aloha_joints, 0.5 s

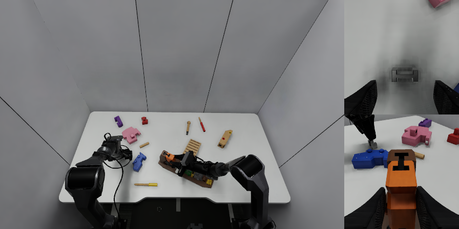R joints 34 120 -43 -34 -56 9, 315 30 84, 42 86 -30, 90 -44 0, 30. L joints 4 99 -51 4 31 -9, 341 323 53, 25 4 -97, 15 -99 0, 60. Camera -101 59 970, 63 -2 -77, 0 -100 2
[0.066, 1.726, -0.897, 0.061, 0.543, -0.157, 0.60, 0.601, 2.096, -0.743, -0.598, -0.984, 0.154, 0.30]

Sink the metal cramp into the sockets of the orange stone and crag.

[0.068, 1.784, -0.883, 0.067, 0.457, -0.162, 0.60, 0.601, 2.096, -0.743, -0.598, -0.984, 0.154, 0.00]
